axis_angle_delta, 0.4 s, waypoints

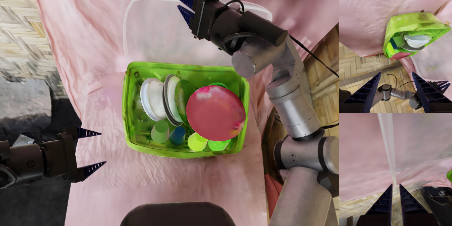R 674 -90 466, 82 49 -29, -35 2 -94, 19. L 304 141 288, 31 -75 -58, 94 18 28, 79. Camera 149 14 945, 37 -11 -92, -4 -99 10

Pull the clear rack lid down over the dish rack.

right position: 0.5 0.2 0.1; rotation: -0.41 -0.83 -0.38 0.1; gripper: 1.1
left gripper: 8.0
